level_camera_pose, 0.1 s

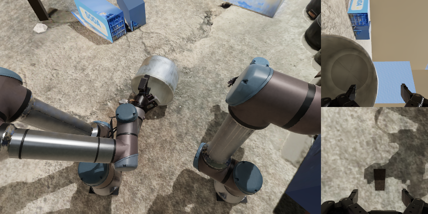R 455 894 570, 1 100 -7, -100 1 2, 88. L -55 686 569, 25 1 97, 1 -100 1, 88. Camera 944, 1 85 53, 100 -1 0
R614723393501600493400501502088 L486672392525501597501400501088

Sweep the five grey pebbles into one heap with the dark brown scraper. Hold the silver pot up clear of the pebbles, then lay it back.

R613726392501600492400501502088
